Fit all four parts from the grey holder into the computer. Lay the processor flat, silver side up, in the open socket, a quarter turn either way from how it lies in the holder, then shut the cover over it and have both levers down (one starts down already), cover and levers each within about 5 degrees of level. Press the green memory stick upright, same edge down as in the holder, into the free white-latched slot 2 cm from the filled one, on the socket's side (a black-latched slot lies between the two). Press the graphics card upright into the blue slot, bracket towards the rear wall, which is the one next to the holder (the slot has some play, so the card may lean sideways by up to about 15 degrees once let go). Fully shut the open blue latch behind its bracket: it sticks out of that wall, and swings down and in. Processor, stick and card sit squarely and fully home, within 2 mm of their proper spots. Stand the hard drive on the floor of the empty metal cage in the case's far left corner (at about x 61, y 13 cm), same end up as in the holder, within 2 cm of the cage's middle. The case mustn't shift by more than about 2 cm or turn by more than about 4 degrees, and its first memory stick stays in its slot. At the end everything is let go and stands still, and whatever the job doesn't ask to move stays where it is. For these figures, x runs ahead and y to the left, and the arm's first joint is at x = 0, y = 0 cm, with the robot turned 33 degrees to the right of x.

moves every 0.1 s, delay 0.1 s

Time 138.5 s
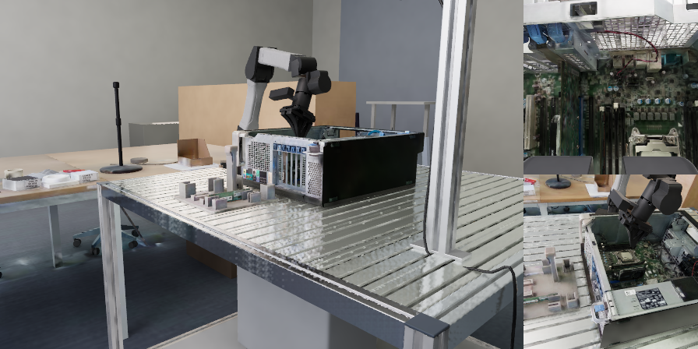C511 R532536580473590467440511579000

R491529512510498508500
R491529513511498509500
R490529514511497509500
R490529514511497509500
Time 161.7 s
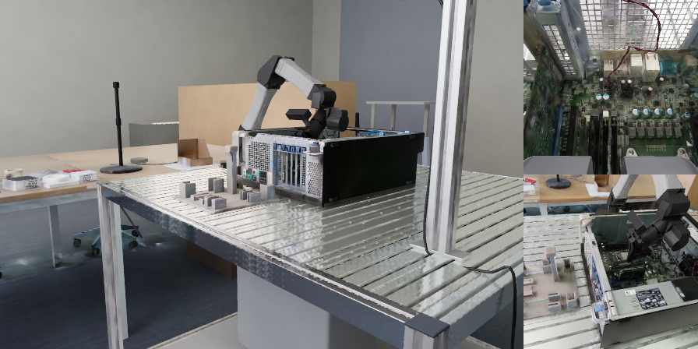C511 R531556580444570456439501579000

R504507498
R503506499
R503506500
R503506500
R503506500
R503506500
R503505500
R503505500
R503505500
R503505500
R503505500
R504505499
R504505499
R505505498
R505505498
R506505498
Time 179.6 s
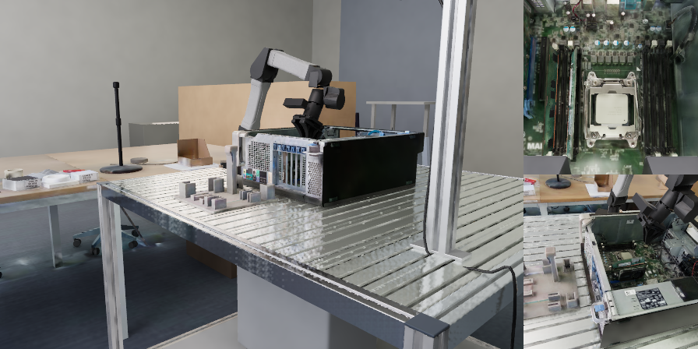C511 R540544603464590474438499579014

R500496508
R501498505
R500501502
hold
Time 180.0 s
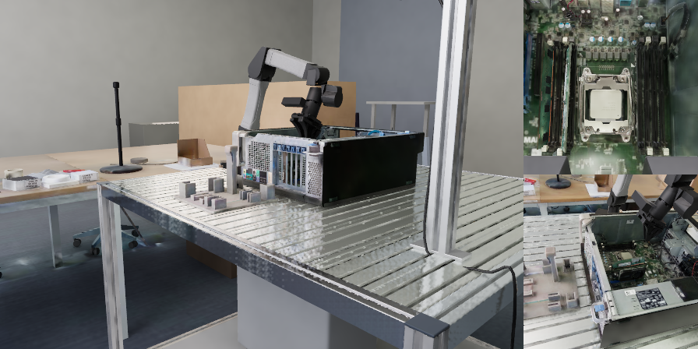C511 R540543606466591474438499578014

hold
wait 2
R495500487498501502508
R490501474496501504508
R486501463494501505500
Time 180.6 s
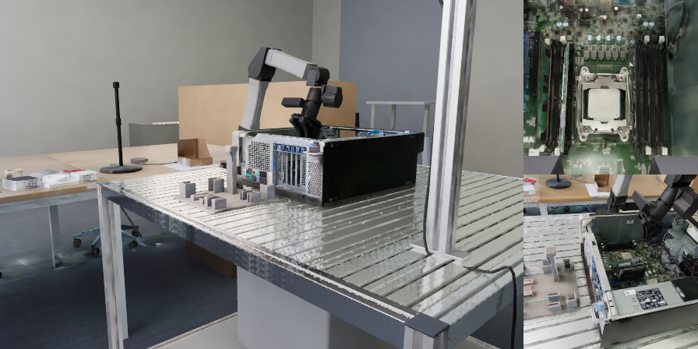C511 R540543606466591474438499578021

R483501454492501507500
R483502452492501509500
R485503456493500510500
R487503464494499508500
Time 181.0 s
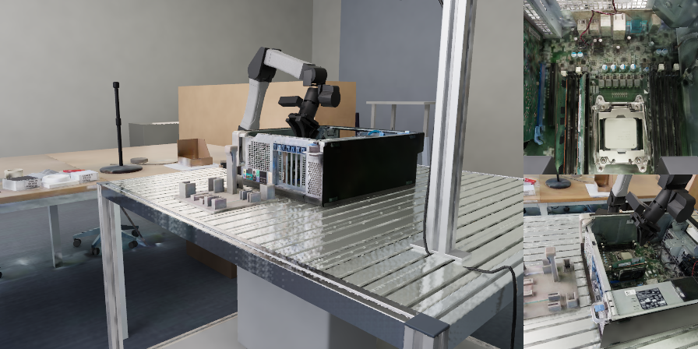C511 R536543595463588469440502580022

R489505469495499507500
R490507473496500507500
R492508475497500506500
R493508477497500505500
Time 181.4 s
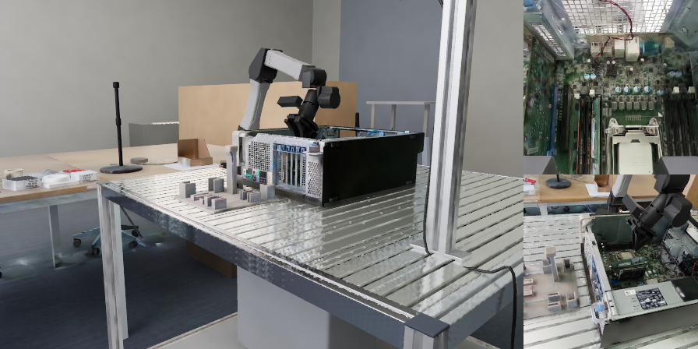C511 R533545588460585465439503579022

R494505481498500504500
R495507484499500504500
R496509485499500504500
R497511485499500504500
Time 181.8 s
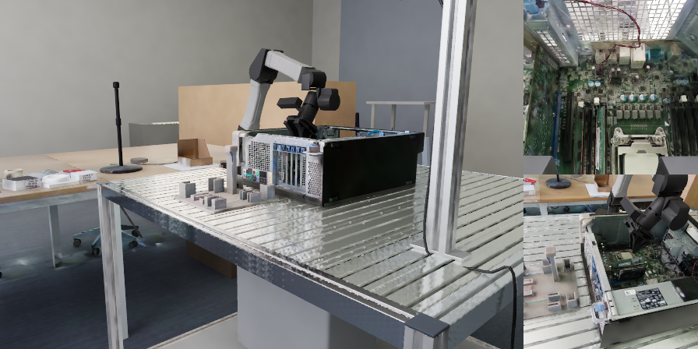C511 R532546586459584464439504579022

R496512486499501504500
R495512487500501504500
R494510488500501504500
R494508490500501503500
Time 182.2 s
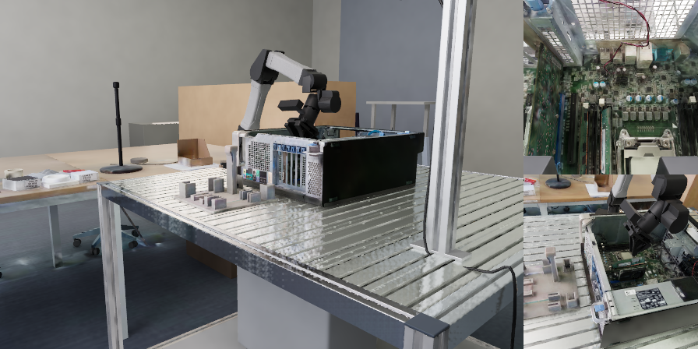C511 R533548584459583464439504579022

R494507490500501503500
R494507492500501504500
R494506492500501504500
R496505493
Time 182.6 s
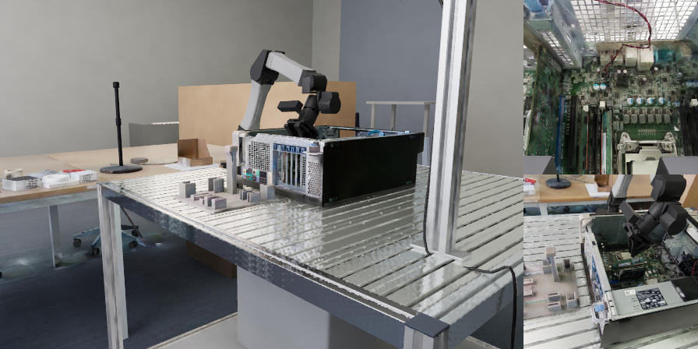C511 R532549583458583464439503579022

R498501494
R500498496
R501497497
hold
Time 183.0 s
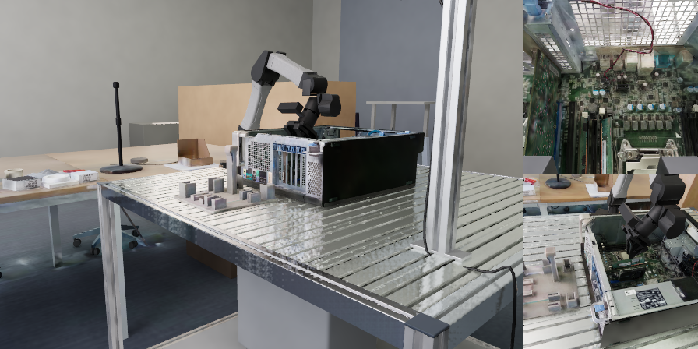C511 R531550582456582464440502580022

hold
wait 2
R501507501
R502512501501499500500
R502514502
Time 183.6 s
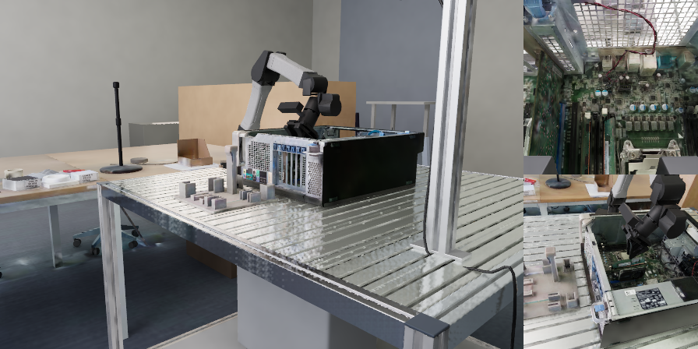C511 R532550581456582463440504580022

R500515505
R498516507503499502500
R497516508503499502500
R497515508503499502500
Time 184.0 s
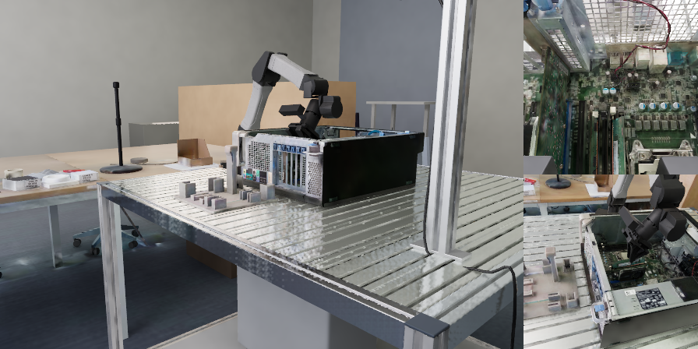C511 R533552579457582462439505579022

R498514507503499502500
R500512505503499502500
R501510504503499502500
R501510503
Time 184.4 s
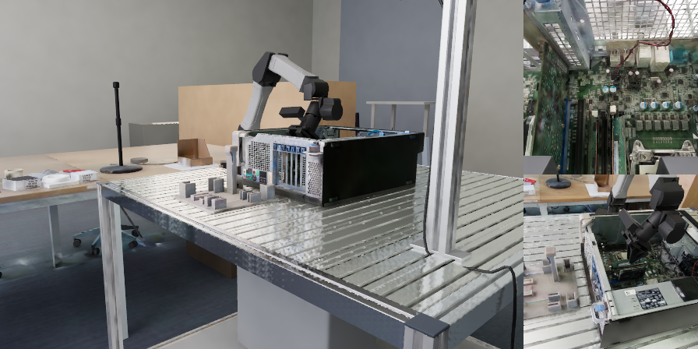C511 R533553579457582462439504579022

R501510503
R501509504
R500510504
R500510504
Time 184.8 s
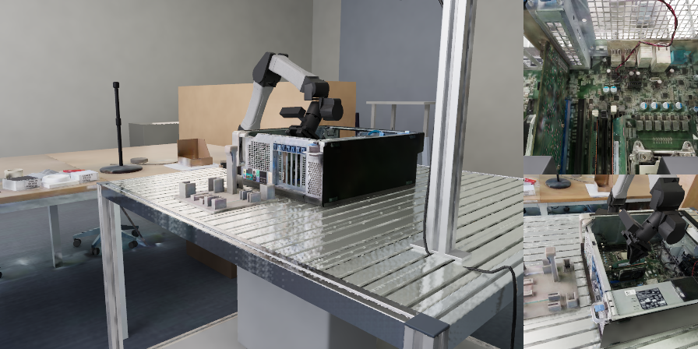C511 R533553579456582462438503579022

R500509503
R499509503
R500509503
R500509503
R500509503
R500509503
R500509503
R500509503
R500501504
R499493504
R498493506
R497493508
R497496507
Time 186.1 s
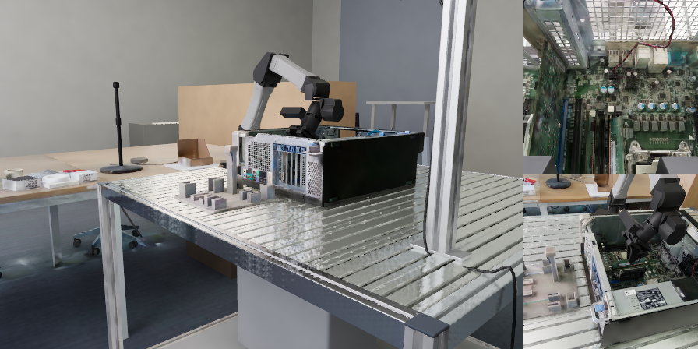C511 R533553580455582463438501578022

R496498508
R495501508
R496504508
R496506508
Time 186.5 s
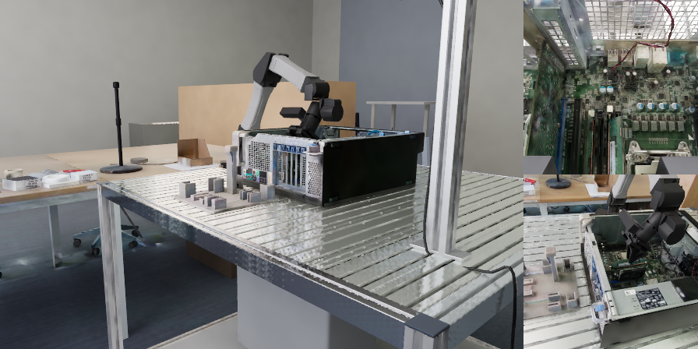C511 R532554580455582463438501578022

R496509508
R496509508
R496508508
R497508508
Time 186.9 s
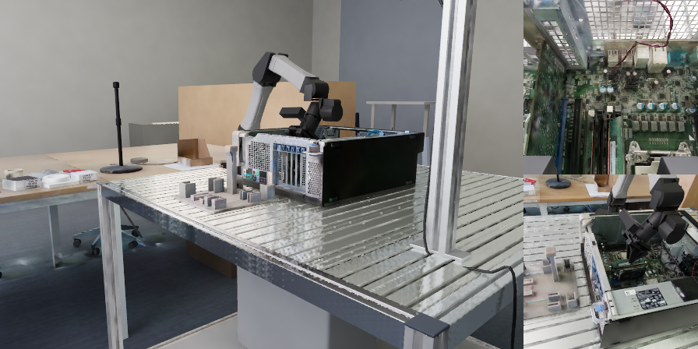C511 R532554580456581462438503578022

R497508508
R497508508
R497508508
R497508508
R497508508
R497508508
R497508508
R497508508
R497508508
R497508508
R499501505
R500493501501500500500
R501490501
R502487501500501499500
R501487502
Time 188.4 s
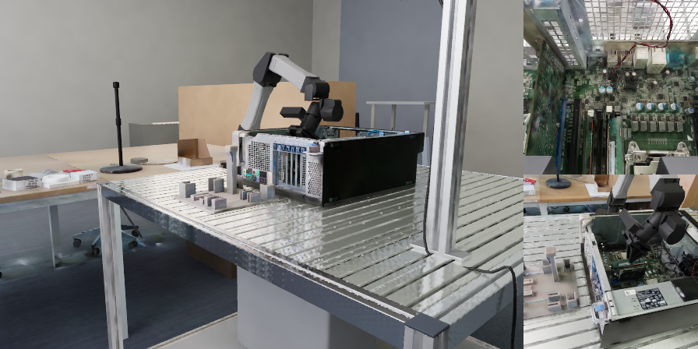C511 R532553580455581463438501578022

R501489503499501497500
R499490505499501497500
R498490507499501497500
R498490507499501497500
R497490507
R498490507
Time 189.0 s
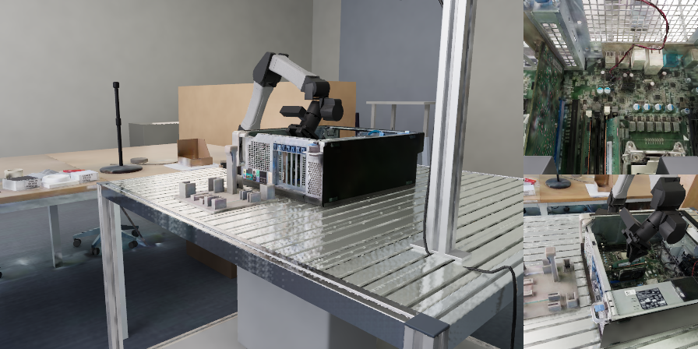C511 R532553581454581464438500578022

R498489507
R498489507499501497500
R498489507499501497500
R500489505499501497500
R501491503
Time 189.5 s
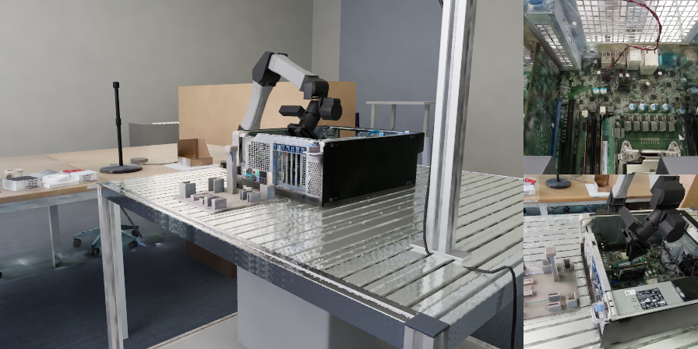C511 R531552582455581464438501579022

R501496502
hold
hold
hold
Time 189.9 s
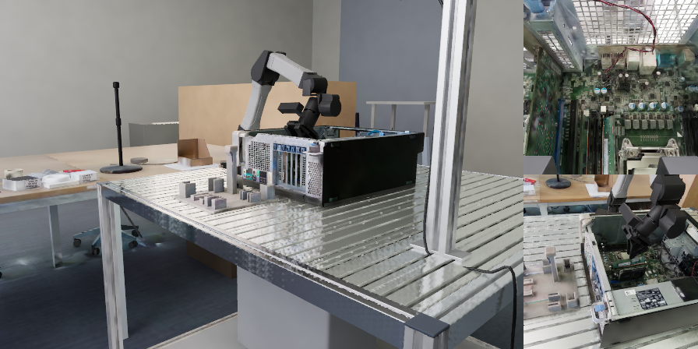C511 R532550582456582463439503579022

hold
R499504500
R499508501
R499510501
R501509499
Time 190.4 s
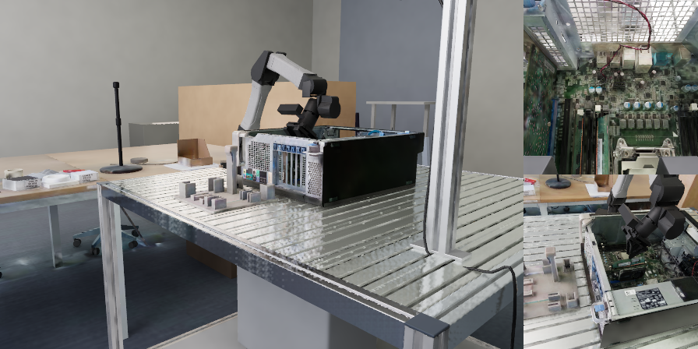C511 R531551583455582464439501579022

R501506497
R501507498
R502508498
R502510498
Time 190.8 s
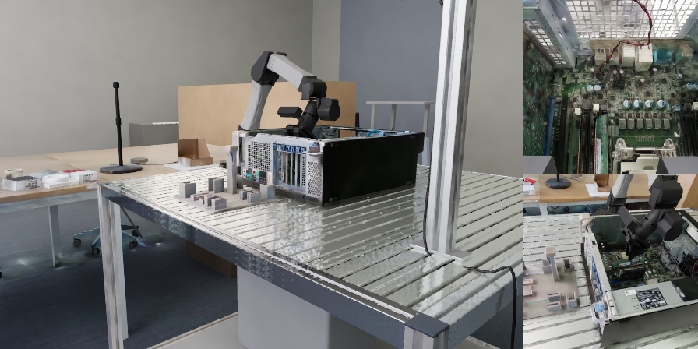C511 R531553583455582464439501579022

R501510498
R501508498
R501507498
R502506498
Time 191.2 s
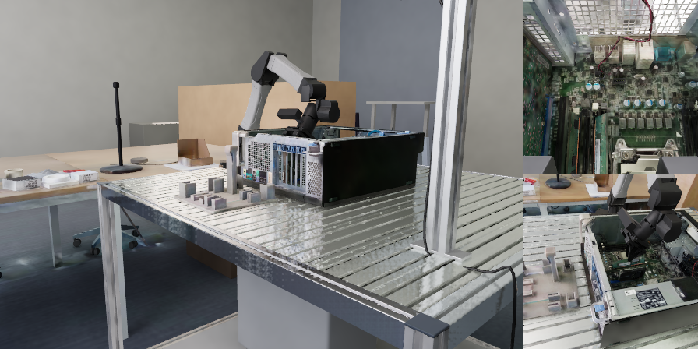C511 R531555583456582464439502579022

R502505498
R501505498
R501506498
R501505498
R500505500
R500505500
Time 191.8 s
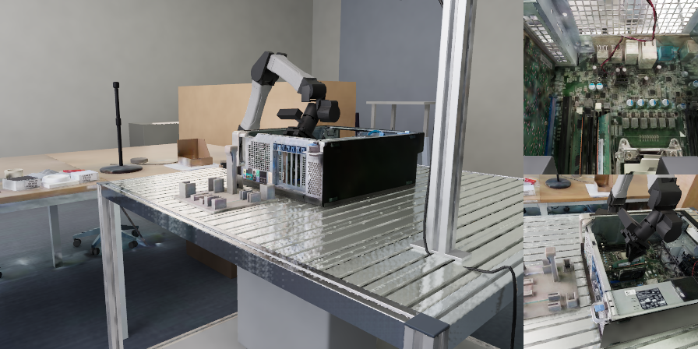C511 R531555583456582463439503579022

R500505500
R499505500
R500503500
hold
hold
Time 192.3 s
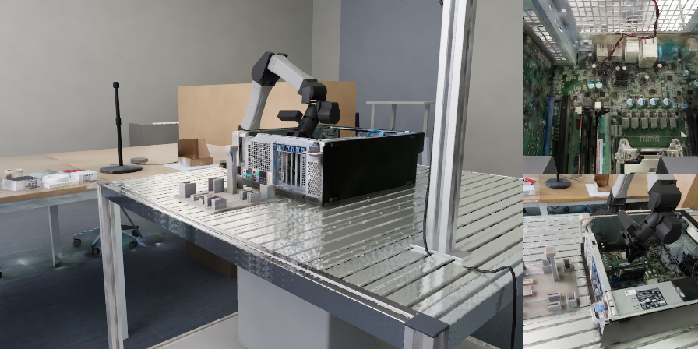C511 R531556583456582464439502579022

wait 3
R501500497
R503499495
R504499495
R506495491
R507492488
R506491488
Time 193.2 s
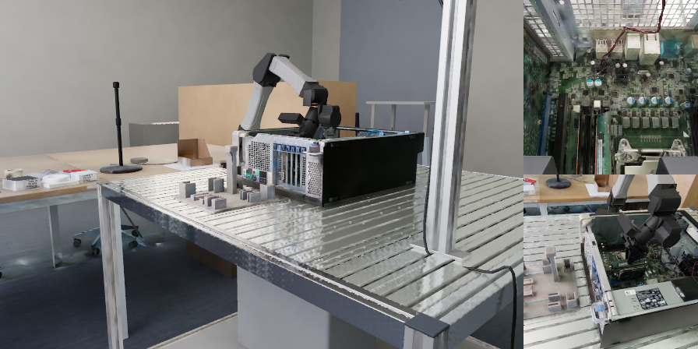C511 R531558582455582465439500579022

R504492491
R502493493
R502493494
R502493494
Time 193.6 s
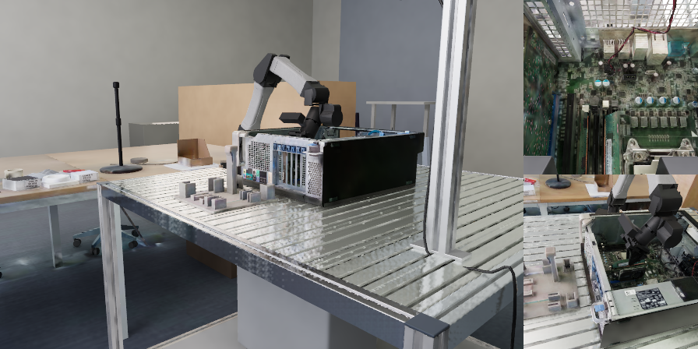C511 R532558581455582464439501579022

R502493494
R501494495
R500496497
R499498499
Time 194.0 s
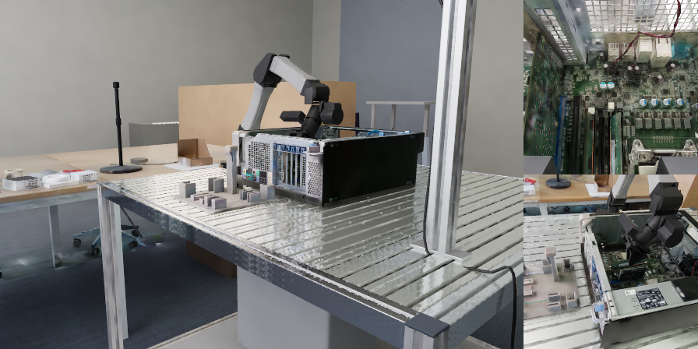C511 R533556580456582463439502579022

hold
hold
hold
R500499500500501500477
